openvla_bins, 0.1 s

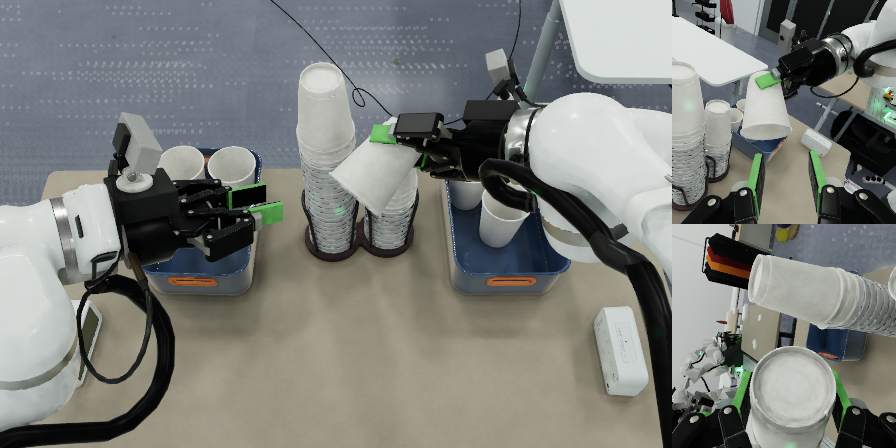R 69 -101 849, -83 -10 54, 48 36 80, 68. L -82 -23 739, 88 -21 43, 48 50 -73, 44. Camera 1058, -2 -55 -83

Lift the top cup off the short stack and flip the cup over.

124 133 124 109 122 143 194 128 128 128 128 128 128 126
